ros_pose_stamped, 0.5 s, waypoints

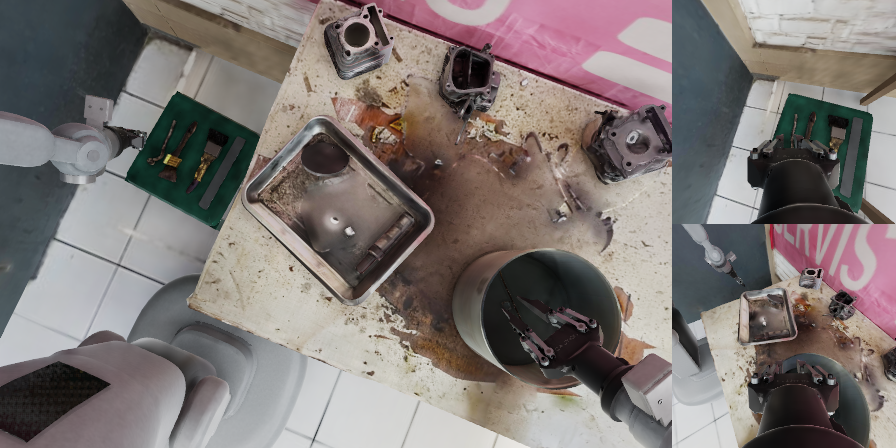R 398 -495 233, 27 47 -84, 87 -50 0, 28. L 459 339 -152, 34 20 -92, 23 -97 -12, 21. Camera 351 -227 876, 9 4 -100, 39 -92 0
right_pose: {position: {x: 0.3985, y: -0.4955, z: 0.2329}, orientation: {x: -0.830, y: -0.480, z: -0.248, w: 0.143}}
right_gripper: {position: 0.0279}
left_pose: {position: {x: 0.4586, y: 0.3392, z: -0.1518}, orientation: {x: -0.975, y: -0.103, z: -0.182, w: 0.081}}
left_gripper: {position: 0.0215}

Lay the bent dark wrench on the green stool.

finished: true
